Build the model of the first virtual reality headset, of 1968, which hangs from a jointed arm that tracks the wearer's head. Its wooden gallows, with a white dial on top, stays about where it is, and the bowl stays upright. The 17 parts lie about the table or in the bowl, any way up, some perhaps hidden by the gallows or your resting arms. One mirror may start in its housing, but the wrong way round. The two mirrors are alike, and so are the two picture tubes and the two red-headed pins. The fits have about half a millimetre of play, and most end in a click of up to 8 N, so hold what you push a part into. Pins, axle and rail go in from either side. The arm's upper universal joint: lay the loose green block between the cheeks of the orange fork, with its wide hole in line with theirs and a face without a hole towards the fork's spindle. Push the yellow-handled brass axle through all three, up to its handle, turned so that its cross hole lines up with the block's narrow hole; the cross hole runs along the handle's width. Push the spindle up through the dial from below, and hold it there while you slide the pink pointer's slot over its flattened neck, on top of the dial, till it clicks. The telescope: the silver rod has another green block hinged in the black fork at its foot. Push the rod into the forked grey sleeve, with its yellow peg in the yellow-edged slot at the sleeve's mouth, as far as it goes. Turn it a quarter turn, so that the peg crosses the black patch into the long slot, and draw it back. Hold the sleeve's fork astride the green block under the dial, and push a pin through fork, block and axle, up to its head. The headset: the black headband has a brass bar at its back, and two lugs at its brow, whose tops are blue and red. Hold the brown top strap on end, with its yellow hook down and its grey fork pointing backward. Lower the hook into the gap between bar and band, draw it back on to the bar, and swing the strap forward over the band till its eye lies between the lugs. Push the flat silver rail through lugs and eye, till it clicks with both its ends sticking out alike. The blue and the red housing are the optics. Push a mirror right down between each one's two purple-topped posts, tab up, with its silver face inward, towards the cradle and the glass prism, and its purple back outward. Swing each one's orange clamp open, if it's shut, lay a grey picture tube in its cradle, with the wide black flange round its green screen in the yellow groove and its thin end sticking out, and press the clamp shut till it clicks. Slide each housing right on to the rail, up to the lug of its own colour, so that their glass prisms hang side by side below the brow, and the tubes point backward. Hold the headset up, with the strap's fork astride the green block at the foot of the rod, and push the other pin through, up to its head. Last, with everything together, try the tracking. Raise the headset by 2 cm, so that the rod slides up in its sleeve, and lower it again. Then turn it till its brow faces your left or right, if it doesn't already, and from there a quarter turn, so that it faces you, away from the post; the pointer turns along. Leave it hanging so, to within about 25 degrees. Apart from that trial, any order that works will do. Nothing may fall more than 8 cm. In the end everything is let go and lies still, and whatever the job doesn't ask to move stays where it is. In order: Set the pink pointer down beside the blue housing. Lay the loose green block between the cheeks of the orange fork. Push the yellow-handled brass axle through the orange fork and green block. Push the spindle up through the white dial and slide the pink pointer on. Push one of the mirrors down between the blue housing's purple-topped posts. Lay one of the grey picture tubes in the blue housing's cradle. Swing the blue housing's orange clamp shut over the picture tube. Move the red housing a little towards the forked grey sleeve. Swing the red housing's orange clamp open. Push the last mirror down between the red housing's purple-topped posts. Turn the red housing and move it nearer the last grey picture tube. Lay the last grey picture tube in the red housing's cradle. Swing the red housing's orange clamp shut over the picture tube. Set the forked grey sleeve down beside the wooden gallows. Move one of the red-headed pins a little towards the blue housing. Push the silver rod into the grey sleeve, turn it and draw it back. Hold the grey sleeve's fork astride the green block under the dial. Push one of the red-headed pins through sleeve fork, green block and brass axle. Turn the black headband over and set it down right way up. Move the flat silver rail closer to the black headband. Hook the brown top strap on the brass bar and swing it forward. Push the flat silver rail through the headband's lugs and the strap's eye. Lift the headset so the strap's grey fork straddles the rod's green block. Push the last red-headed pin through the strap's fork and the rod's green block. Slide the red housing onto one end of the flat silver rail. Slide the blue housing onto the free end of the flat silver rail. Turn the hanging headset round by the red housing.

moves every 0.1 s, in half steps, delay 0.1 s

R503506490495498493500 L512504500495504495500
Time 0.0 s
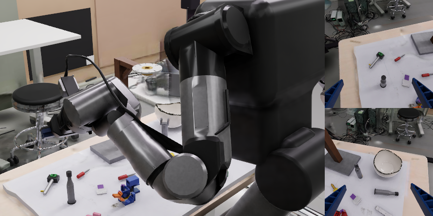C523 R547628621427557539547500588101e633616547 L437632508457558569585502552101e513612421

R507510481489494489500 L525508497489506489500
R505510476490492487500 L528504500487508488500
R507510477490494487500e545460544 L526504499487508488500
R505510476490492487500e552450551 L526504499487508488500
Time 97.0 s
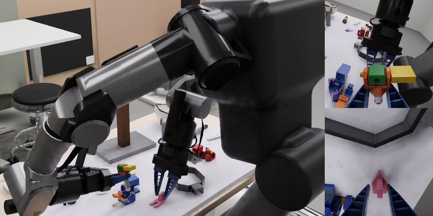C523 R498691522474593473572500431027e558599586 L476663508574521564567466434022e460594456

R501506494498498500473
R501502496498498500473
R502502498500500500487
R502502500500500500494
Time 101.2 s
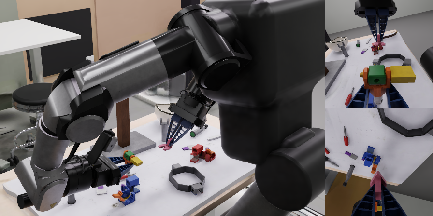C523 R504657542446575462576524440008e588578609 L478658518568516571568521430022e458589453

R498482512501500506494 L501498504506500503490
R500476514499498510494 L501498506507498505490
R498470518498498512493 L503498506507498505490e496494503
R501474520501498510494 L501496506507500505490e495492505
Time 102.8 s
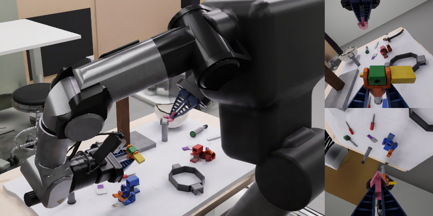C523 R507640555432560458572541443008e604563612 L479656523566513574562545436022e457588453

R499472520500498512494 L501496508507500505490
R498484514501498506494 L503498506
R498482514503498506494 L503498506504498502490
R500474514503498510493 L503496506507498505490
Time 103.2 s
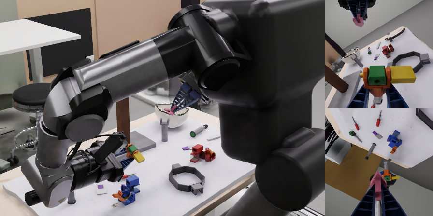C523 R507636558429556457570544444008e606558612 L479655524566512574561550438022e458588452

R502472518503498510493 L501496506507500505490
R502474518501498510493 L501496508507500505490
R499472520500498512494 L501496508507498507490
R499474520503498510493 L503496508507498507490
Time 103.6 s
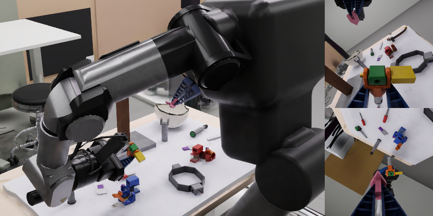C523 R508631561426551456567549445008e608554612 L480655526565511575558556441022e458588452

R499474520503498510493 L503496506507500505490e497498506
R499472520501498510493 L501496506507500505490
R500482514501500506494 L501498504
R500480512503500508494e521502495 L501498506504498502490
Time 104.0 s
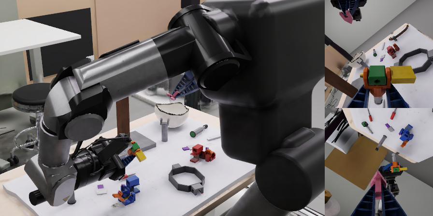C523 R509627565423547456564554445008e611551611 L480654527565511576556561444022e457588452

R500474514501498510494e525504495 L501496508507498505490
R500472518501498510493 L501494508507498505490
R499474520503500510493 L503496508507498505490
R500472518500500512494 L501496508507498505490
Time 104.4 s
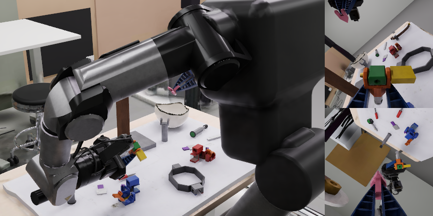C523 R509623568421542455561558446008e614551610 L480654528564510576553567447022e458588452

R502472518500498512493 L501496508507500505490
R501474520501498510494 L503496508507500505490
R501474520501498510494 L503496508507498507490
R500482512501500506493e517506496 L501498504
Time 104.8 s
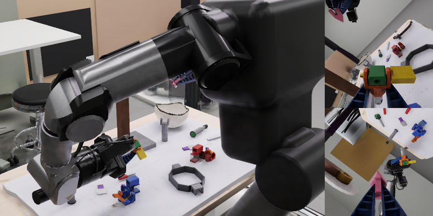C523 R510618572419536454557562446008e617550609 L481653530563509577550572451022e458588452

R500482512503500506494e517508494 L502496502504500502490
R500476514503498510493 L501496506505500505490
R502472518500498512494 L501496508507498505490
R502474518500498512493 L503496506507498505490
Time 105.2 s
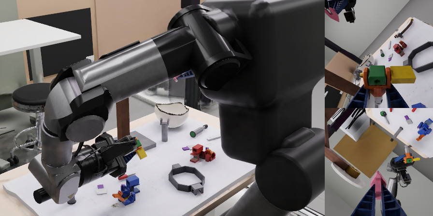C523 R511614574417532454555565447008e620550608 L481653531563509577547575453022e458588452

R502474518501500510493 L503496506507498505490
R502474518503500510493 L503496508507498505490e497498508
R500474518503498510494 L503496508507498505490e497496508
R500476516501498508493 L505496507505502505490
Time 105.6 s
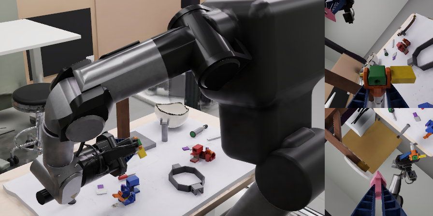C523 R512609578415526454550569447008e621550607 L481652532561507579544580459022e458588452

R500480512501498508493 L503496506504500502490
R499486506 L503494510509498509490
R498492504 L504492515514498514490
R498494500 L502492514515498512490
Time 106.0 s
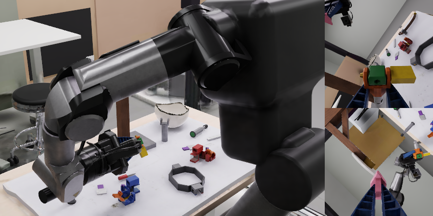C523 R512608580415523453548570447008e622550607 L481651534561506579538585464022e458588453

R496494499 L502494512513498510490
R496494499 L504494513511498509490
R496494499 L502494512511498509490
R498496500 L503494510509498509490
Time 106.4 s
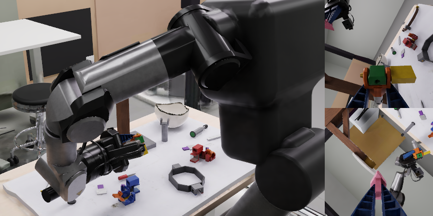C523 R512607580415523453548570447008e622550607 L482650536560505580531590471022e458589452

L503496510509498509490
L503494508509498507490
L503496508507498507490
L503496508507498507490
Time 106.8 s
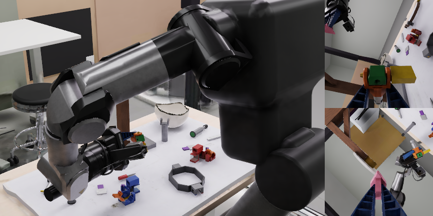C523 R512607580415523453548571448008e622550607 L482649538559504581524594478022e458589452

L503494508509498507490
L503494510509498507490
L505494511507498507490
L503494510507498507490
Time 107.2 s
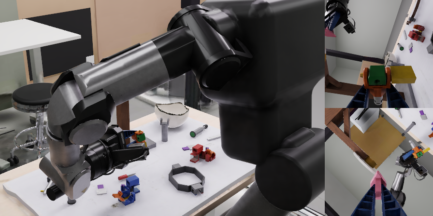C523 R512607580415523453548571448008e622550607 L482648540558503581519597483022e458589452

L503496508509498507490
L501498506507498505490
hold
hold
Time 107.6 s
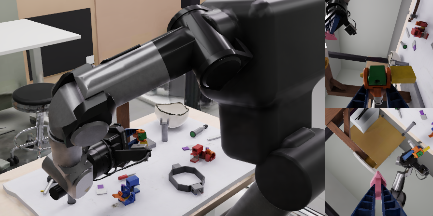C523 R512607580415523453548571448008e622550607 L483648541557501582515598488022e459590452

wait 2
L502494512511496511490
L503488523521494525490
L506490517514498516490
L506490517514498516490
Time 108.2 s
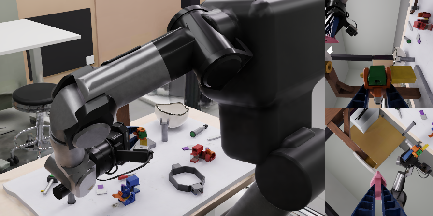C523 R512607580415523453548571448008e622550607 L483647543555500583505600497022e459591451

L505490523521496525490
L506492515514496514490
L506492515514496516490
L507490521521494525490
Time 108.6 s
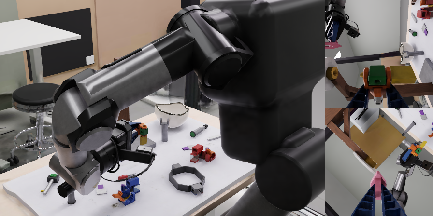C523 R512607580415523453548571448008e622550607 L484645547553498585488599510022e460593451

L506490517514496516490
L506492515512496516490
L505490521519496525490
L506492515514498516490
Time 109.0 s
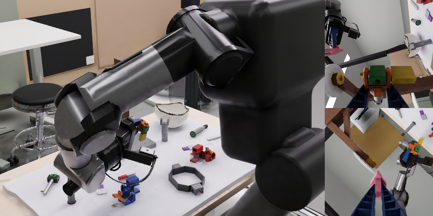C523 R512607580415523453548571448008e622550607 L484643551550495586475595520022e461594451

L506492517514496518490
L503492521519492527490
L506490517512496516490
L506492515512496516490
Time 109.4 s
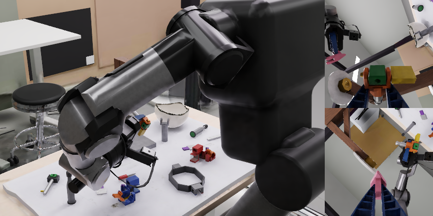C523 R512607580415523453548571448008e622550607 L485641555548493587460587530022e463597452

L505490521519494527490
L506492517512496516490
L506492517512494516490
L507490521519492527490
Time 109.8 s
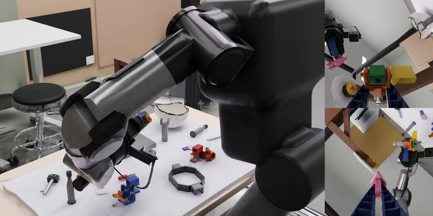C523 R512607580415523453548571448008e622550607 L486640559545491589445575536022e464599452

L508490515514496516490e501504510
L504490517512494518490e499502510
L505490523517492528490
L506490517512496516490
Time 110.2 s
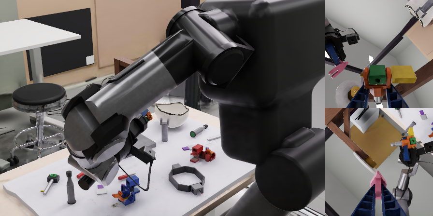C523 R512607580415523453548571448008e622550607 L486638563543488590431560541022e465601454

L506492515512496516490
L503492521517490526490
L504492517512494518490
L506492515510494517490
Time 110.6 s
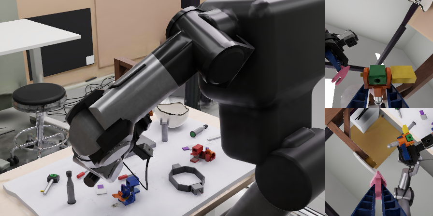C523 R512607580415523453548571448008e622550607 L488636566541485590423547543022e467604455

L503490521515492526490
L506490517512494518490
L504494515510494515490
L504494515512492520490
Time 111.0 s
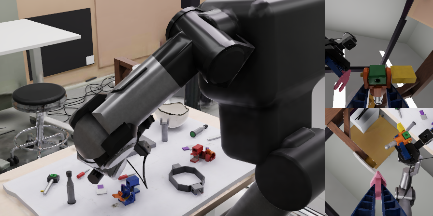C523 R512607580415523453548571448008e622550607 L488635569538483591414530542022e469606456

L504492517512492520490e502504512
L502492514510494517490e498502512
L506492515510496517490
L504492515510494515490
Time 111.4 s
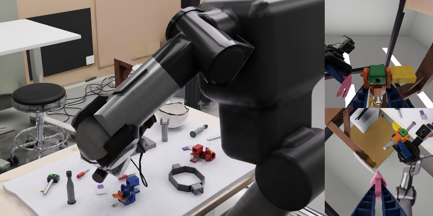C523 R512607580415523453548571448008e622550607 L489633572536481591410517539022e470607457

L502494512508494513490
L503498508505496509490
L501496504
L500494502501500504490
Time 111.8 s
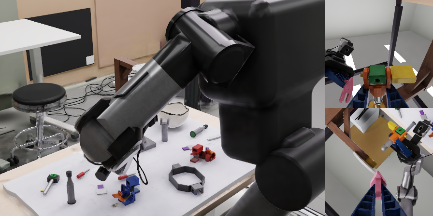C523 R512607580415523453548571448008e622550607 L489632574535479591407507537022e471608459

L502490502e490490501
L502488502501500504490
L504488502501500504490
L502490502
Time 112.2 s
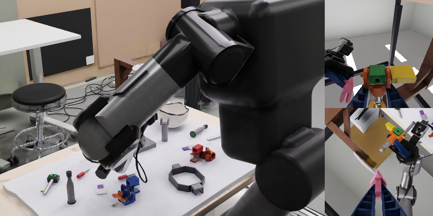C523 R512607580415523453548571448008e622550607 L489630575535479591407504537022e470607459

L499490504502498502490
L499490504503498504490
L502488502
L502488502502500502490
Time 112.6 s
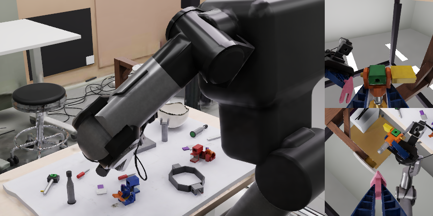C523 R512607580415523453548571448008e622550607 L489629575534479591407502536022e470607458

L502490502501500504490
L500494502
L500496500
hold
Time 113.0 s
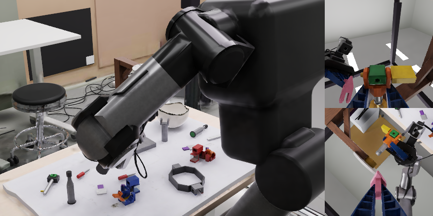C523 R512607580415523453548571448008e622550607 L489627576534479591406500535022e469607458

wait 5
L500496500
L500492500500498498490
L500494500
L498496498
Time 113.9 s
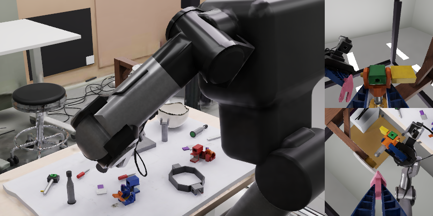C523 R512607580415523453548571448008e622550607 L490626576534478591406500535022e469606457

L496494498498498498490
L498496498
L500496498
L498494498
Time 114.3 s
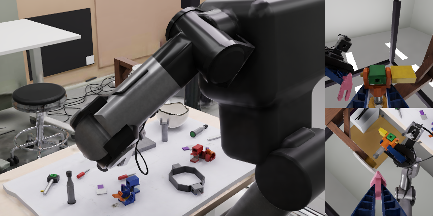C523 R512607580415523453548571448008e622550607 L489625576534478592406501535022e469606456

L498494500
L498496500
L498494500
L498496498
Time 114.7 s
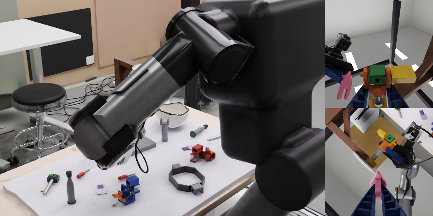C523 R512607580415523453548571448008e622550607 L489623576534479592406501535022e469605456

L500496498
L500494500
L498492500
L498492500
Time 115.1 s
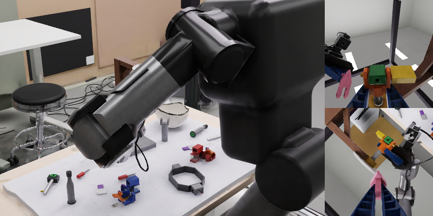C523 R512607580415523453548571448008e622550607 L489622576534479592406501534022e468605455

L500492500
L500492498
L500490498
L500492500
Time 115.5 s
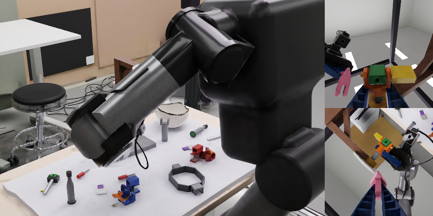C523 R512607580415523453548571448008e622550607 L489620576534479592406501534022e467604454

L500494500
L500494500
L500490500
L500488500
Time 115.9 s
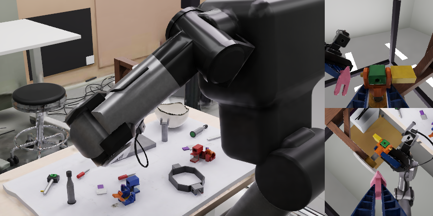C523 R512607580415523453548571448008e622550607 L489619576533479592406501534022e467603454

L500488500
L500492500
L500490500
L500492500
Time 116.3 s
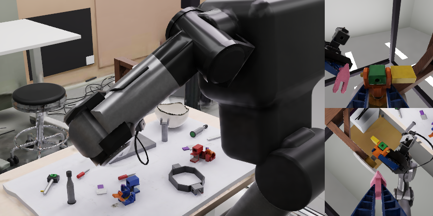C523 R512607580415523453548571448008e622550607 L489617576533479592406501534022e467602453

L500490500
L500490500
L500488500
L500492500
